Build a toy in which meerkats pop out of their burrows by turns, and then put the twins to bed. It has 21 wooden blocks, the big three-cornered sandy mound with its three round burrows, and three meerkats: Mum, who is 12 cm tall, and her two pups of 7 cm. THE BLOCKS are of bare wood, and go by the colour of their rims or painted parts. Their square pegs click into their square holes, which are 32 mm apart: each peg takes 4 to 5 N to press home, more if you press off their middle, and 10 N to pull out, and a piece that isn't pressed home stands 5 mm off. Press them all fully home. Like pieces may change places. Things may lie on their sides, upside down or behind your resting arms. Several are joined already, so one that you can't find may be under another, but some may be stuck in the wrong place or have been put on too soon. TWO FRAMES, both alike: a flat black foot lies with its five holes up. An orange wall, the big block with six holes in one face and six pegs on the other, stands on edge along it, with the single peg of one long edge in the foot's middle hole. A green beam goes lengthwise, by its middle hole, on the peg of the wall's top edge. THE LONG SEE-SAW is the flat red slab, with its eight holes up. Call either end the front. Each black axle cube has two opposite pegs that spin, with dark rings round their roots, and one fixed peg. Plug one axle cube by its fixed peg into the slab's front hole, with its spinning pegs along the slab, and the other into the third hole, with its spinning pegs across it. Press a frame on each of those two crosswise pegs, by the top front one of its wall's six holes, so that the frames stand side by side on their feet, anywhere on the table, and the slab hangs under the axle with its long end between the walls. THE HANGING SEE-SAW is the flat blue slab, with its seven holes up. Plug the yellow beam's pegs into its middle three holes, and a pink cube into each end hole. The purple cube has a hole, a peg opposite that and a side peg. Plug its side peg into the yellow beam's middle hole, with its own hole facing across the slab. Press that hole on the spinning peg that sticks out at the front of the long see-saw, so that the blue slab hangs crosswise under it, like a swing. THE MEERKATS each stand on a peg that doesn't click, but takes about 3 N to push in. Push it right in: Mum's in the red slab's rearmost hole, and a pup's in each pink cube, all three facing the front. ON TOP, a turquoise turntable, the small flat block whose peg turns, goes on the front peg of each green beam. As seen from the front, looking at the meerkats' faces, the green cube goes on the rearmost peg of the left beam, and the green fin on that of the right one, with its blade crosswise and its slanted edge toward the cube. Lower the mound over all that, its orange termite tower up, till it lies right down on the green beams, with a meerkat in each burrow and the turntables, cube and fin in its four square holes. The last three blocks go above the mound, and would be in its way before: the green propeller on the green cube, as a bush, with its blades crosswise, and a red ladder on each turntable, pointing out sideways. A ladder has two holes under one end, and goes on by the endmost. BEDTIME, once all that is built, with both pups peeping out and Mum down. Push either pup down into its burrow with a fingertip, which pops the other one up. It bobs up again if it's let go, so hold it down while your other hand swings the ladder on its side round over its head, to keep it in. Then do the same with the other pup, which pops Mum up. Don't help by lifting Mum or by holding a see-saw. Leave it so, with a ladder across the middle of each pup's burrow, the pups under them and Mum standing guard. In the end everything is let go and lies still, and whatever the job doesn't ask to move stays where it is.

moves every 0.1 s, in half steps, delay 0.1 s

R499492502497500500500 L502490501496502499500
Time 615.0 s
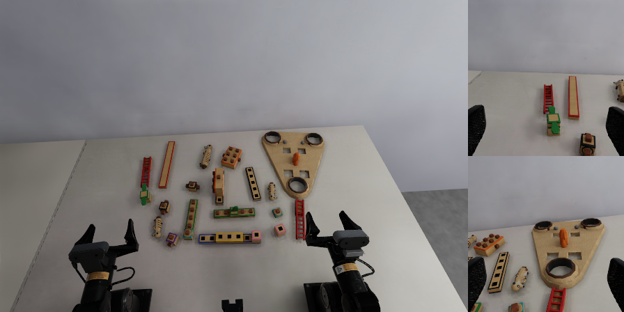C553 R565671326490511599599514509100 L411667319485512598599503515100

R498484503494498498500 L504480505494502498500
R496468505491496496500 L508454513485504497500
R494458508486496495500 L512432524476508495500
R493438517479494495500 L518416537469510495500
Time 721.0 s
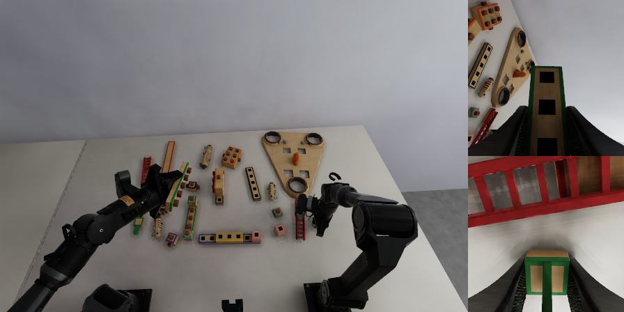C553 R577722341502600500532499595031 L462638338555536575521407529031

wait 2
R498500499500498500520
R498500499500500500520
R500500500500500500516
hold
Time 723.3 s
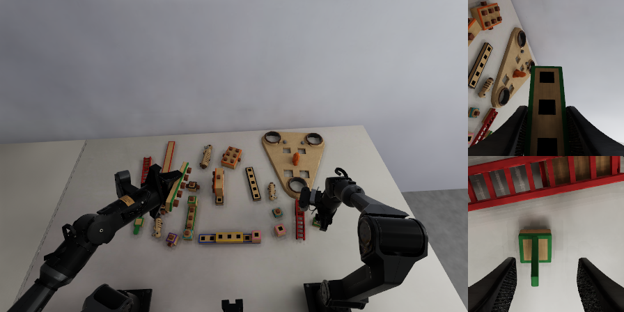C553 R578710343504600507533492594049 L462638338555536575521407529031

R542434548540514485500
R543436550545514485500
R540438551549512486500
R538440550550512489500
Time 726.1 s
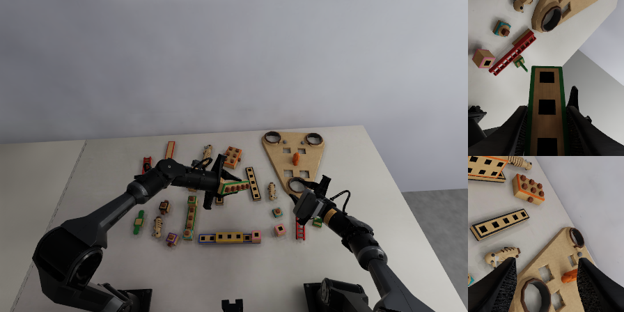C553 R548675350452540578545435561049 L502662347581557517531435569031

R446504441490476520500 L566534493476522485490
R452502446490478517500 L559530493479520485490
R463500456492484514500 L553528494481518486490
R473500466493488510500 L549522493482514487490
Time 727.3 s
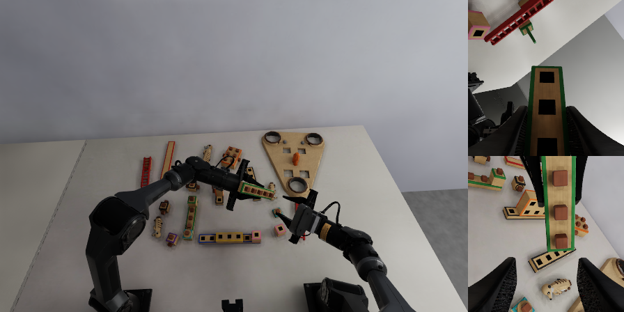C553 R536677337433538563541448575049 L520673347589544491534447578031

R498496496 L519506491495508494490
R498494499 L514502491496506495490
R498494499 L510498493498506496490
R498494499 L509498491497504498490
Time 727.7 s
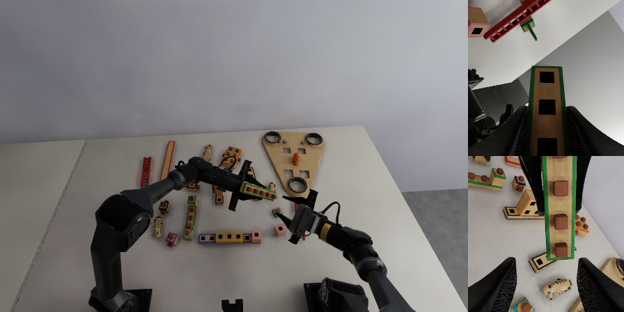C553 R536677337433538563541448575049 L521675347590542489534448578031

R498494499 L509500491497504498490
R498494499 L507500490
R498494499 L506500492
R498496499 L506500492
L506500492
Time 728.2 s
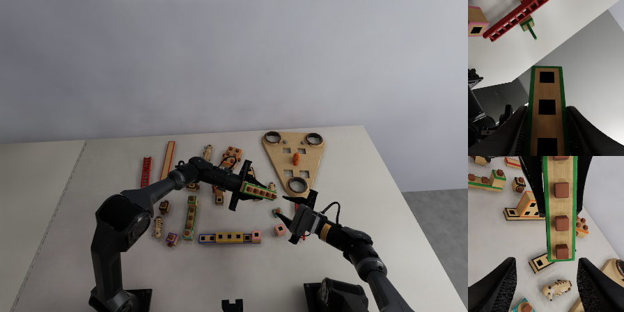C553 R536677336433538563541448575049 L521674347590542489534448578031

L506500492
L506500492
L507500493
L505500496
hold
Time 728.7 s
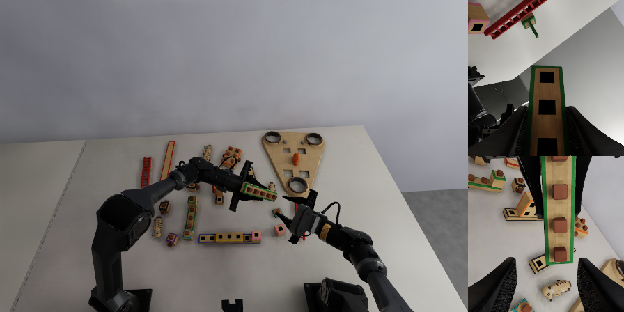C553 R536677336433538563541448575049 L522675346590541487535448578031

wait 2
R500496503500500497500
R499494504499498494500
R501490508500498493500
R505488513500500490500
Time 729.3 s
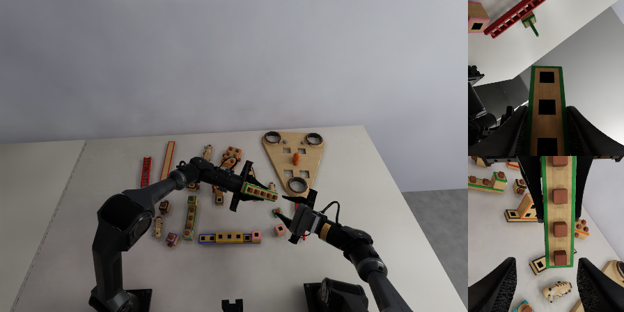C553 R536676336432538563541448575049 L522675346590541487535448578031

R507486517498500489500
R509486519498500489500
R508492513500502490500
R507498510500502493500
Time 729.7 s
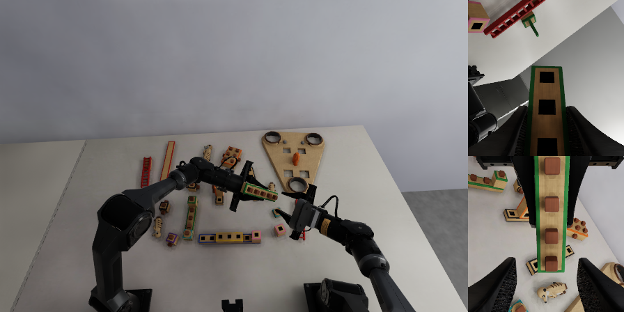C553 R535673338432541561537447577049 L522675346590541487535448578031

R507502507
R507500507
R501504513
R494508518
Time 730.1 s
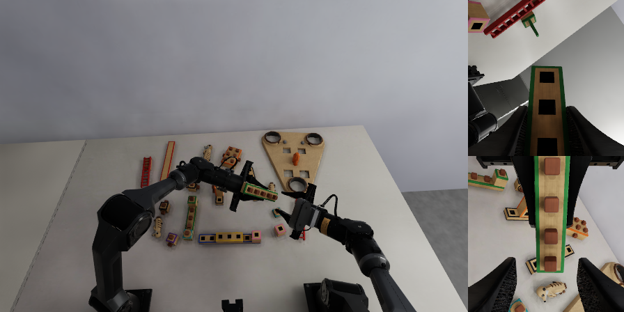C553 R535673338432542560536447577049 L522675346590541487535448578031

R487512528
R483514537
R489512532
R491512530
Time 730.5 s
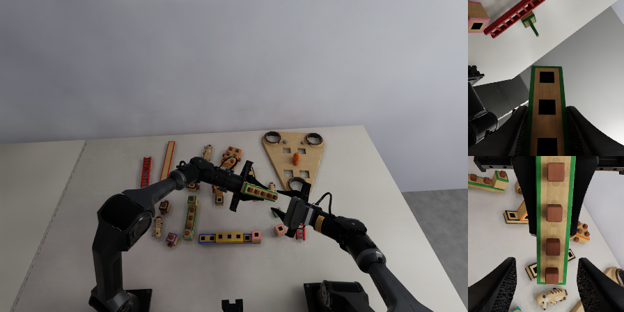C553 R532674340432542560535446577049 L522675346590541486535448578031

R490514527501504498500
R490514527
R495510524
R496510522
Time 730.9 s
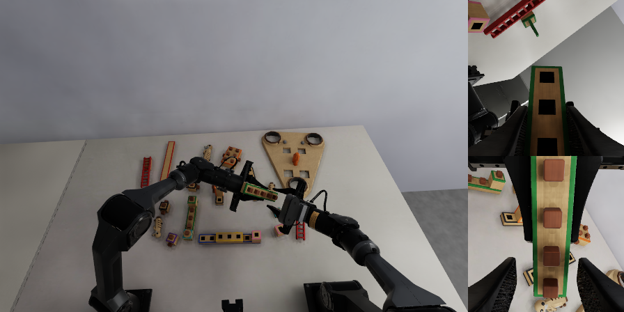C553 R529676343432542560535446577049 L522675346590541486535448578031

R495510521
R493512520
R497510518
R498510516
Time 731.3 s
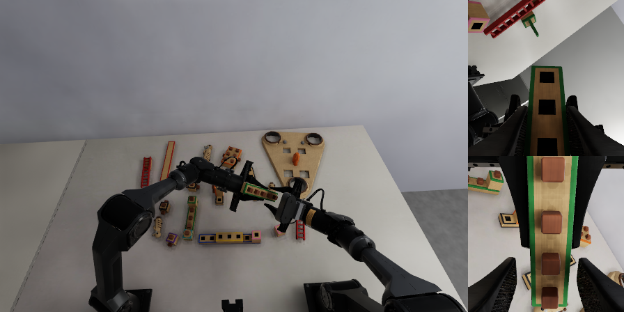C553 R527677345432542561536446577049 L522675346590541486535448578031

R497510518
R499508514
R503508512
R505506511
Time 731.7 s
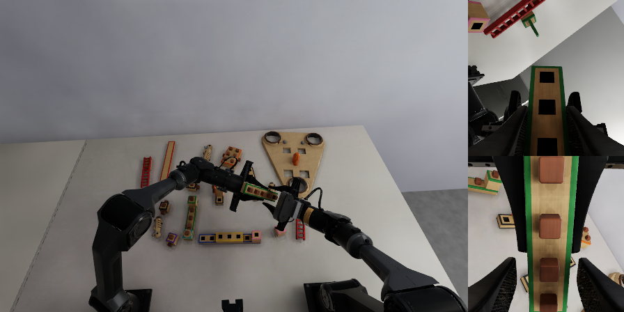C553 R526678346432541561536446576049 L522675346590541486535448578031

R504506508
R504506508
R504508508
R504508508
R504508508
R504508508
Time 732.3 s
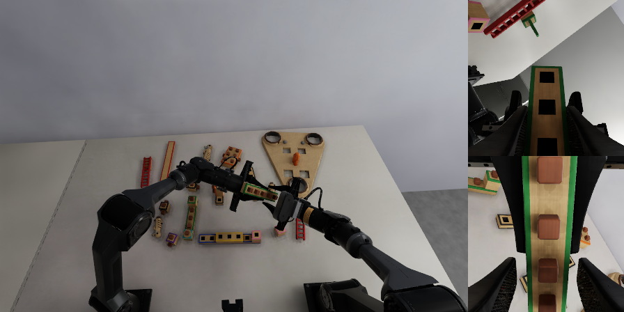C553 R526678346432541561536446576049 L522675346590541486535448578031

R504508508
R504508508
R504508508
R504508508
R507512510
R512516511
R510514510
R507510507
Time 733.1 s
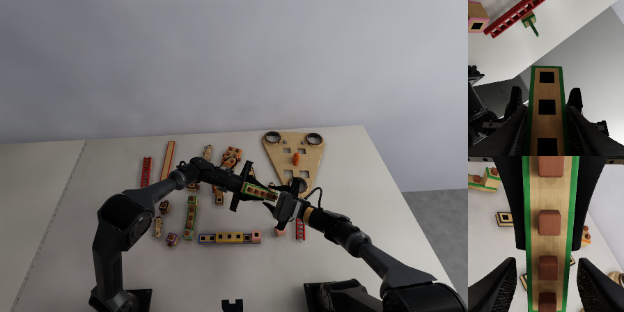C553 R527679347433542561535446576049 L522675346590541486535448578031

R502508504
R502508504
R502506504
R500506503
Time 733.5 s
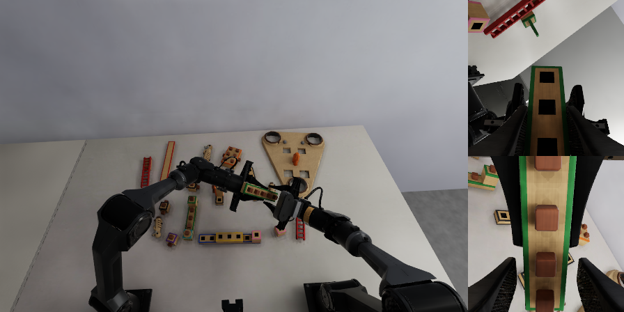C553 R527679347433542561535445576049 L522675346590541486535448578031

R502506501
R502506501
R500508503
R500506503
R502506501
R502508501
R502508501
R502508501498500499460
R502506501497502500460
R502506501497502500466
